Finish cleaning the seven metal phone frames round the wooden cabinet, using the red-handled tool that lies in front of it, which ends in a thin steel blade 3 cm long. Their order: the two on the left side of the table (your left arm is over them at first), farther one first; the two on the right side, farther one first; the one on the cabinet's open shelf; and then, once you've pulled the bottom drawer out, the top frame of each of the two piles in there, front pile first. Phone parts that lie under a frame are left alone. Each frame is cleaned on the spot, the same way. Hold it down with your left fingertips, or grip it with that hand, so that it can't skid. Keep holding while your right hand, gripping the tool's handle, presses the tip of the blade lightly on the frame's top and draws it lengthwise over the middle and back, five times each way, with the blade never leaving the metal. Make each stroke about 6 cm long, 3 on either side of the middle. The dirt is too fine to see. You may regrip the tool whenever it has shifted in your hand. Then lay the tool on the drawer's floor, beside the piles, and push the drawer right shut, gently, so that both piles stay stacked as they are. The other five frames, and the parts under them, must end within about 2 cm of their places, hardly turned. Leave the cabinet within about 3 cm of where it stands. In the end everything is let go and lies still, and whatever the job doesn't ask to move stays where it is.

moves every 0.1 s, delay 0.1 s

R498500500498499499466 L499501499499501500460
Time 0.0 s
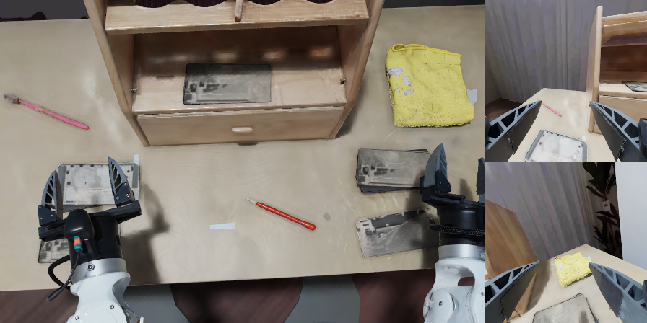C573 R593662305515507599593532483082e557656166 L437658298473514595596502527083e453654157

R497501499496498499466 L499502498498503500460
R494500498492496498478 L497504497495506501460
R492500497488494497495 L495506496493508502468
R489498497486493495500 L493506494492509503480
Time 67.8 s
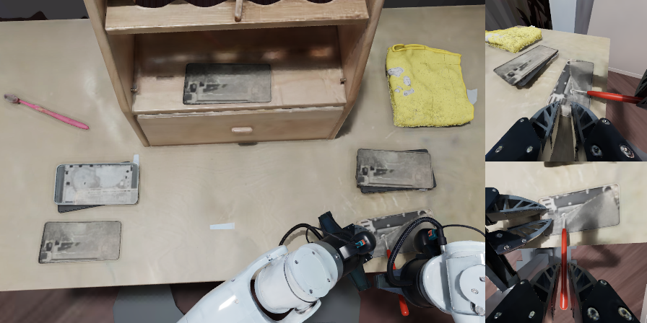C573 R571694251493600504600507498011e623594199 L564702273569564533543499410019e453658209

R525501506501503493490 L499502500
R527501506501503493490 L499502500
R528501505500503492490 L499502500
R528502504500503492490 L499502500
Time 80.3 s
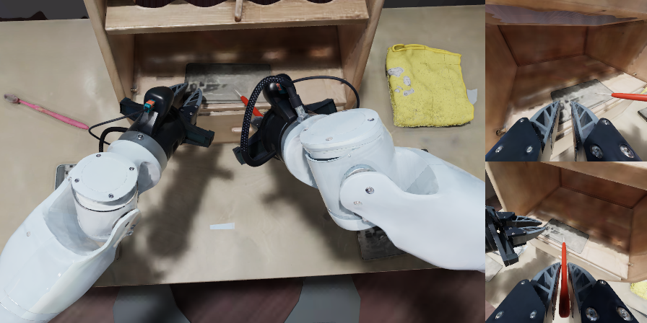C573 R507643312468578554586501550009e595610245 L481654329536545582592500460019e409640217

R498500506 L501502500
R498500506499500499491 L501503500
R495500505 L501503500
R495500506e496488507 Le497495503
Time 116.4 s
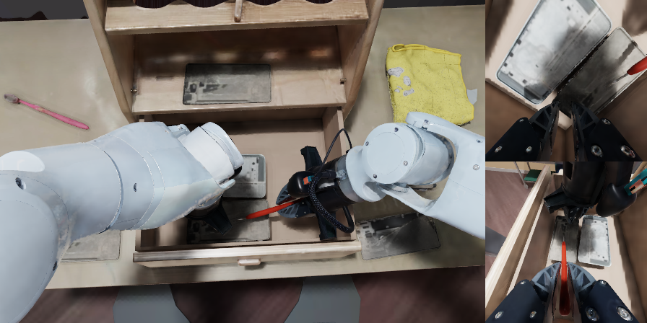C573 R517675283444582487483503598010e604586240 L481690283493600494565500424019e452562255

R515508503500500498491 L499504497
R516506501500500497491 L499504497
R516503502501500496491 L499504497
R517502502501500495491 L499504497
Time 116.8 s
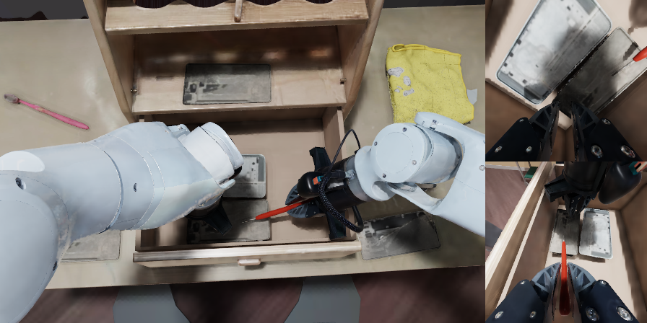C573 R522677283446583487483504598010e605587240 L481690283493600494565500424019e452562255

R498503501501500498491 L499504497
R480503500 L499504497e506499499
R470504498500499502491 L499504497e507499499
R469504498e489511512 L499504497
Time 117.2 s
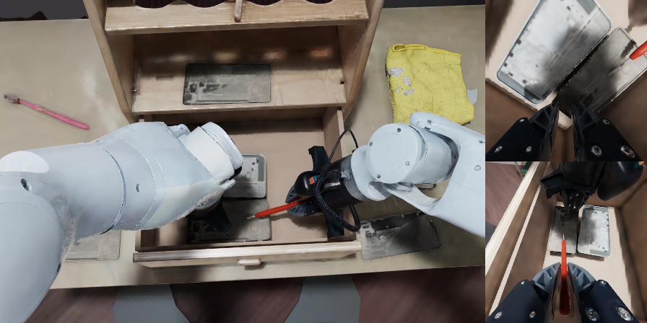C573 R520678284448584488483503599010e604587241 L481690283493600494565500424019e453562255

R471504499500500502491e490512511 L499504497
R470503500 L499504497
R494502500 L499504497
R517500500500499498491 L499504497
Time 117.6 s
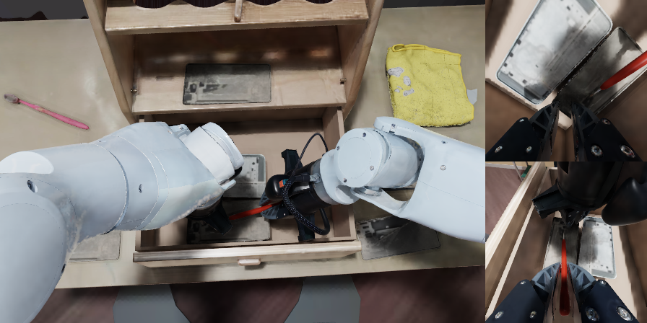C573 R510679283446583488483503598010e600590244 L481690283493600494565500424019e454561255

R530500502501500496491 L499504497
R529498503501500495491 L499504497
R529498501500500496491 L499504497
R529499502501500496491 L499504497
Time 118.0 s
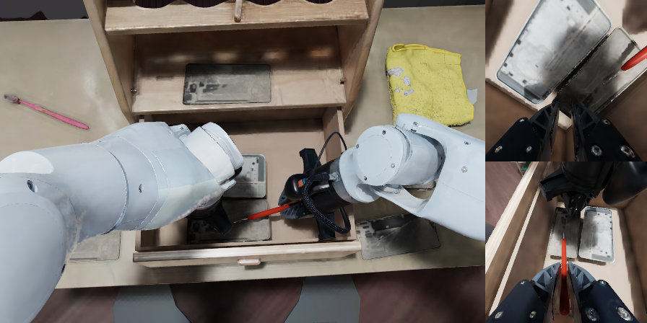C573 R520679283450586488482504598010e603588242 L481690283493600494565500424019e454561255

R506501501 L499504497
R483502500500500501491e495509506 L499504497
R470503499e490512511 L499504497e506500499
R470504499500500502491 L499504497e506500499
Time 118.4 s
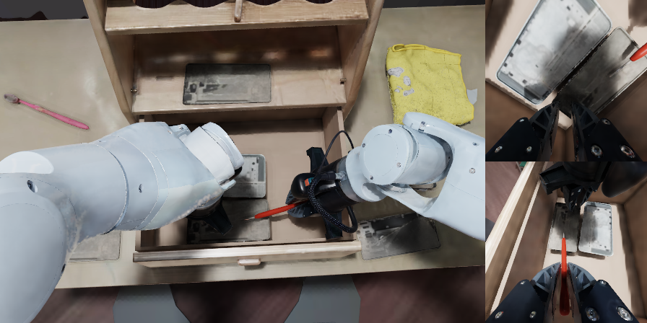C573 R520679284452587488483504598010e604588241 L481690284493600494565500424019e454561255

R470503500501500502491 L499504497
R471504499500500502491 L499504497
R493502499500499500491 L499504497
R517500501500499497491 L499504497
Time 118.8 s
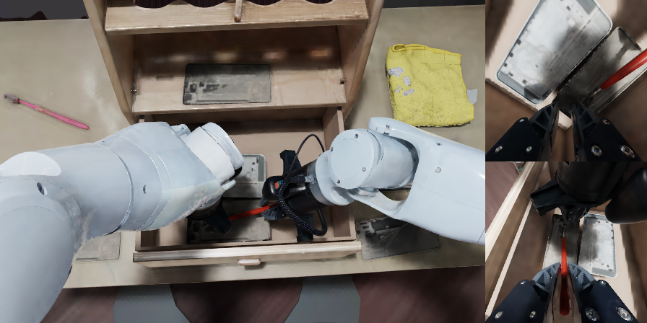C573 R510680283449586488483503598010e600591245 L481690284493600494565500424019e455561254

R530499503501500496491 L499504497
R529499502501500496491 L499504497
R529499501501500496491 L499504497
R529498501501500496491e511500487 L499504497
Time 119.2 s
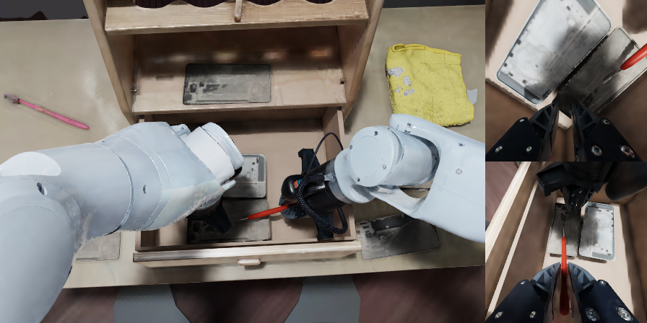C573 R520680284454588489483504598010e603590242 L481690284493600494565500424019e455561254

R506500501e503505497 L499504497
R482502501500500501491 L499504497
R469503499500499503491 L499504497
R471504500 L499504497
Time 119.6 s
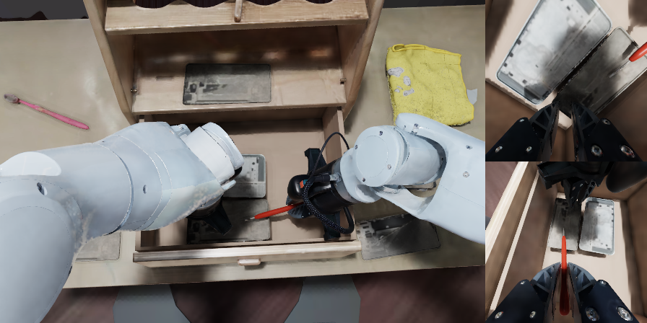C573 R521680284455589489483503598010e603591241 L481690284493600494565500424019e455561254

R471504500500500502491 L499504497
R470504499 L499504497
R494502500500500500491 L499504497
R517500500500500498491e508501492 L499504497
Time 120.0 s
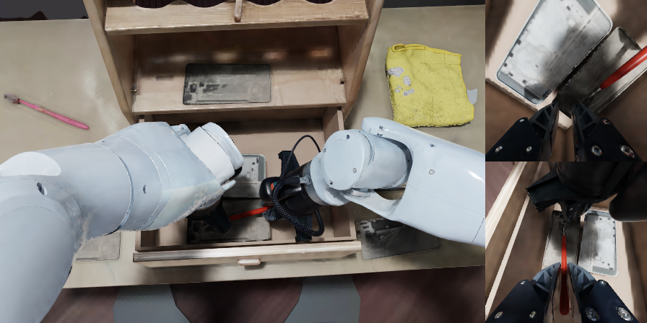C573 R510681283453588489483503598010e599592245 L481690284493600494565500424019e455561254

R530499503501500496491 L499504497
R528498502501500496491 L499504497
R528498501501500496491 L499504497
R529498501500499496491 L499504497
